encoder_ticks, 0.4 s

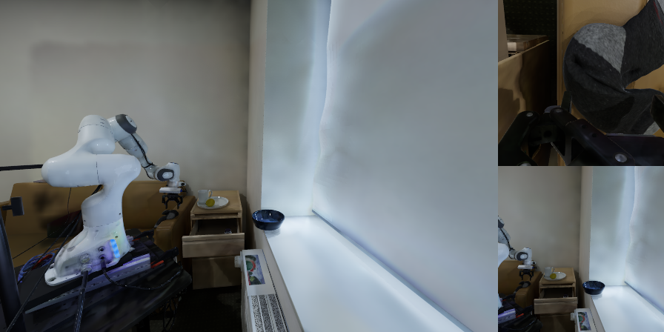R joints 78 49 -38 -111 53 138 -41, 443 378 216, -8 2 -100, -70 71 7, 80. Camera -118 -785 702, 78 61 -13, 62 -79 2
2938,2609,1612,783,2656,3620,1582,80

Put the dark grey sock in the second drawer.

2907,2665,1650,820,2702,3669,1549,80
